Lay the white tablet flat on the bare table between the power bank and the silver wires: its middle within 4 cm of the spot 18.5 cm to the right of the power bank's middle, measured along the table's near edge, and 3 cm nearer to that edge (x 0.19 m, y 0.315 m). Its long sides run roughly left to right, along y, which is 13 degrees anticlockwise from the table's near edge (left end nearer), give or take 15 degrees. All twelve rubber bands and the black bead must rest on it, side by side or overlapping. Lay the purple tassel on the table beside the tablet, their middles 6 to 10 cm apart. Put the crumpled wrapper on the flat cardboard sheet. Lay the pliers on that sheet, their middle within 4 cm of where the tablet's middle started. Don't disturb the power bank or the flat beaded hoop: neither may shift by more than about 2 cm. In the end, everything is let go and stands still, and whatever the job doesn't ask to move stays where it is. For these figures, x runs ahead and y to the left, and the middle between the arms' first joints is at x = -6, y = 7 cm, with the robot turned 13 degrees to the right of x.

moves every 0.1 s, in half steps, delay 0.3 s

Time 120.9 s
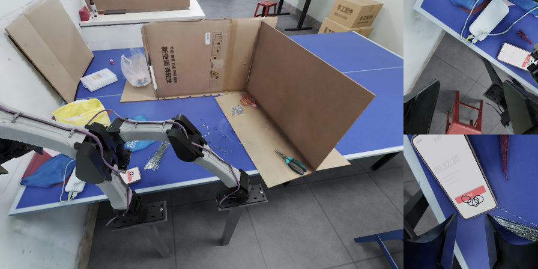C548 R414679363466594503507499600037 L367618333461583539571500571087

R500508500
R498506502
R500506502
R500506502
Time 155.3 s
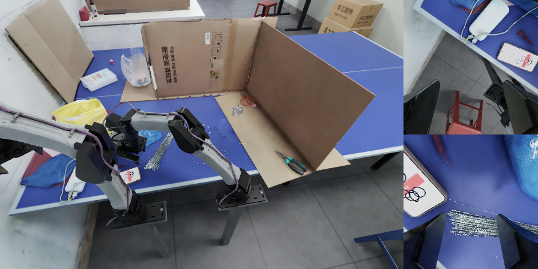C548 R428687389475597507517497598069 L367618333461583539571500571087

R751480623510506484500
R753482589508504483500
R741482557508502483500
R718482532507500485500
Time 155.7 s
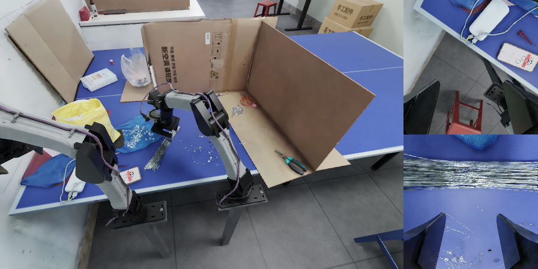C548 R465685419483598513531493595069 L367618333461583539571500571087

R691484509505498487500
R657484497503496488500
R617484490503494488500
R574482490504492491500
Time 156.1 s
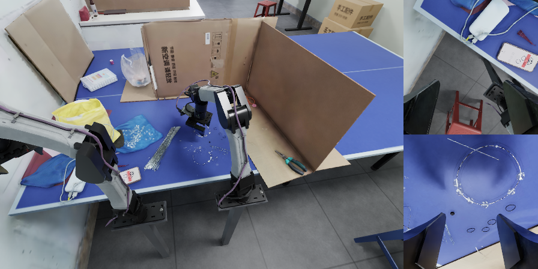C548 R506687428491599512541492591069 L367618333461583539571500571087

R538480494506490493500
R517478498505490495500
R512478501505492495500
R509478498505494495500
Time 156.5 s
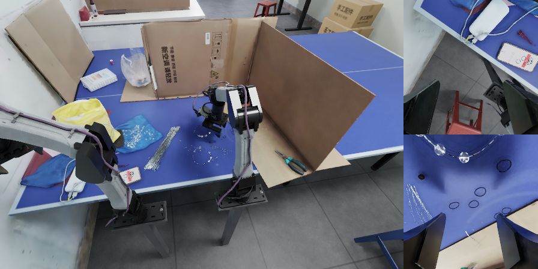C548 R524688426495599511543492590069 L367618333461583539571500571087

R509478498503496497500
R509478496503496497500
R509482498503496497500
R507488497
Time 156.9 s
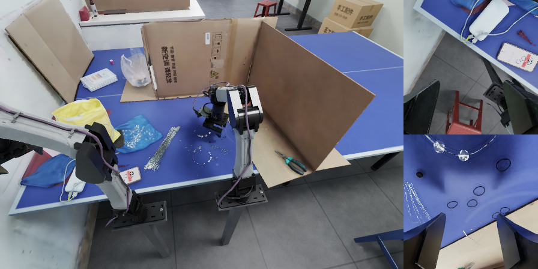C548 R524687426495599512541491591069 L367618333461583539571500571087

R505496495
R504502493
R502502492
R502502492
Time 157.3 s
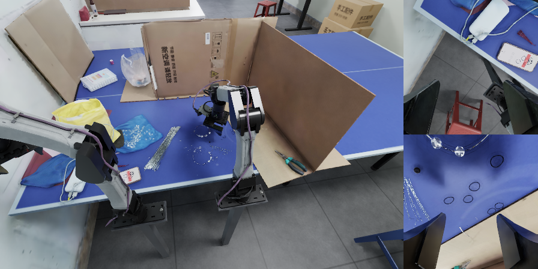C548 R525685427495599515539488591069 L367618333461583539571500571087

R501502494
R501502496
hold
hold
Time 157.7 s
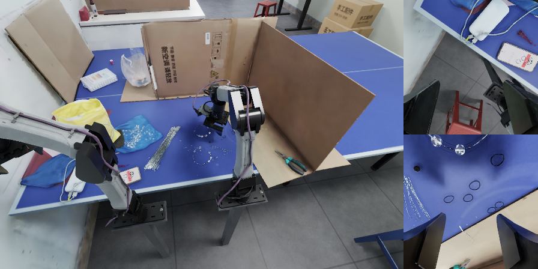C548 R525685427496599515538488592069 L367618333461583539571500571087

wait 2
R500530490490504498500
R501556480482508496500
R503570476477506495500
R504580472473506494500
R503570476477504495500
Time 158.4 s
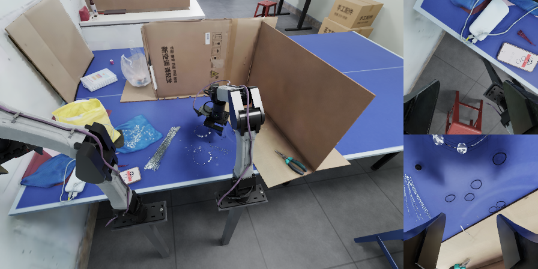C548 R525685426496599514538489592069 L367618333461583539571500571087

R503556480482504496500
R502544484486504497500
R501540486488504497500
R501534488488504497500
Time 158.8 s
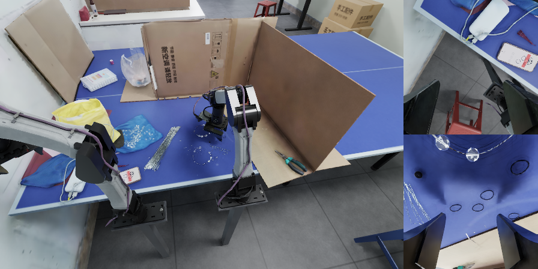C548 R526693424498600504539497592069 L367618333461583539571500571087

R501532488490504498500
R500528490492504498495
R500526492492504498495
R500526492492504498494
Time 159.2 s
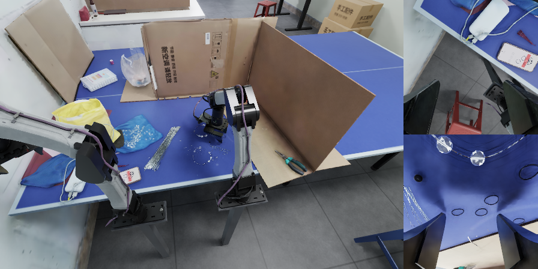C548 R526695423499600501539499592069 L367618333461583539571500571087

R500526492492504498494
R499520494494504499494
R499512496496502499494
R497512493496502499494
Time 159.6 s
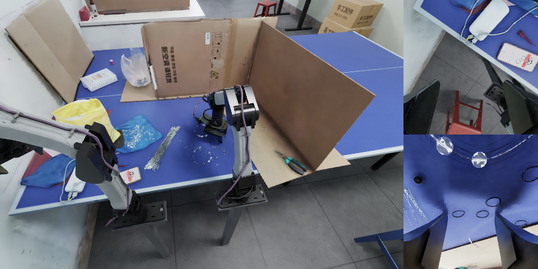C548 R526697422500600500540500592063 L367618333461583539571500571087

R497512493496502501494
R500510492496500501494
R500510490494500501494
R498510491494498501494
